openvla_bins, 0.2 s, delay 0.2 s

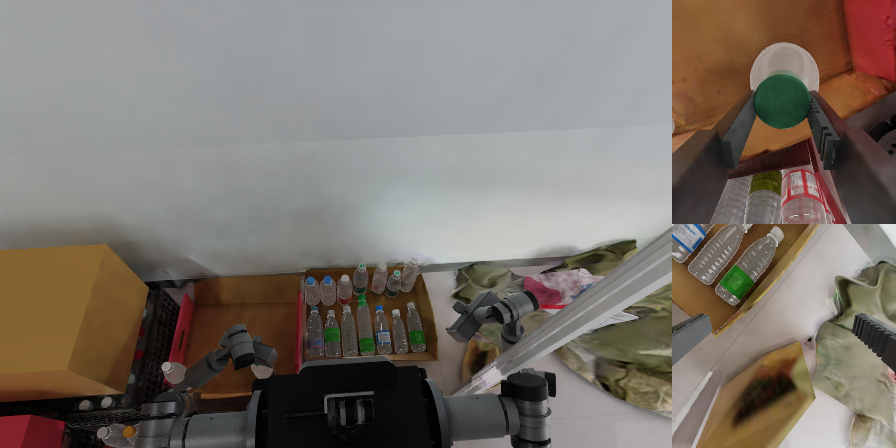R 394 304 1225, -3 27 96, 70 -68 22, 92. L -260 450 1246, 0 55 83, 95 27 -17, 30. Camera 1486, 0 -56 -83

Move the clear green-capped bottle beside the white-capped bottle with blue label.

128 128 128 128 128 128 255 112 120 116 127 124 121 0
